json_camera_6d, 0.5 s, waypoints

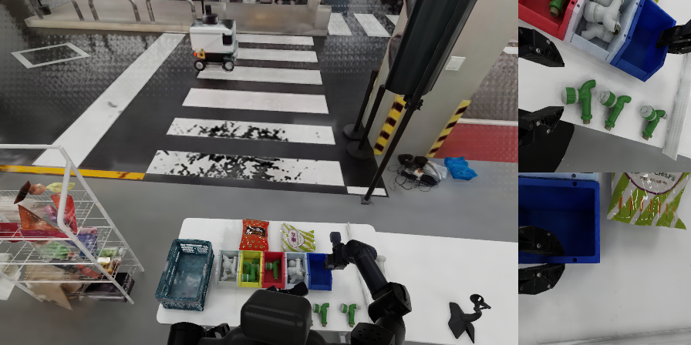R 370 505 1357, 0 56 83, 100 4 -2, 10. L 154 618 1186, 38 52 77, 34 70 -63, 62. Camera 1386, 1 -70 -72
{"right": {"position": [0.370, 0.505, 1.357], "rotation": [0.048, -0.827, 0.560, 0.999, 0.042, -0.024], "gripper": 0.010}, "left": {"position": [0.154, 0.618, 1.186], "rotation": [0.861, -0.500, -0.092, 0.336, 0.696, -0.635], "gripper": 0.062}}

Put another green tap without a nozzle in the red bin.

{"right": {"position": [0.370, 0.504, 1.357], "rotation": [0.047, -0.824, 0.565, 0.999, 0.043, -0.020], "gripper": 0.000}, "left": {"position": [0.161, 0.637, 1.181], "rotation": [0.860, -0.503, -0.088, 0.338, 0.688, -0.642], "gripper": 0.061}}
